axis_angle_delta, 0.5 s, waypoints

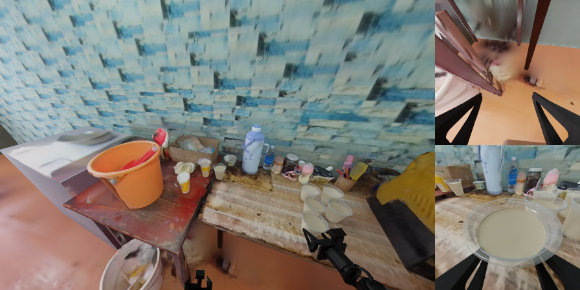R 438 -362 64, 96 8 -25, 9 -100 1, 67. L 376 162 -301, 79 10 -61, 1 -99 -14, 90. Base. Camera 148 60 657, 88 0 -48, 0 -100 0

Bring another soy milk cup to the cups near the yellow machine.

right position: -3.3 -9.5 0.1; rotation: 0.01 -0.02 -1.00 10.4; gripper: 6.4
left position: 0.0 0.0 0.0
base: 0.0 0.0 0.0
